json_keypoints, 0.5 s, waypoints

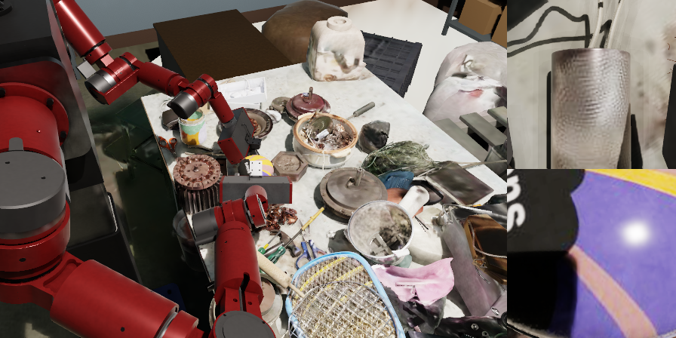R 415 -175 169, 34 76 -55, 91 -41 0, 78. L 489 6 50, 36 -25 -90, -58 -82 0, 41. Camera 131 -800 849, 30 67 -68, 91 -41 0
{"right": {"points": [374.0, -266.2, 234.9, 369.9, -154.8, 168.9, 459.3, -194.9, 168.4]}, "left": {"points": [445.7, 35.7, 157.6, 471.1, -19.4, 49.7, 506.4, 30.5, 49.8]}}

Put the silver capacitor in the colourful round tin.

{"right": {"points": [374.1, -266.2, 235.1, 375.0, -157.0, 168.9, 454.5, -192.6, 168.6]}, "left": {"points": [452.3, 30.0, 127.3, 478.8, -23.9, 19.6, 511.9, 22.0, 19.7]}}
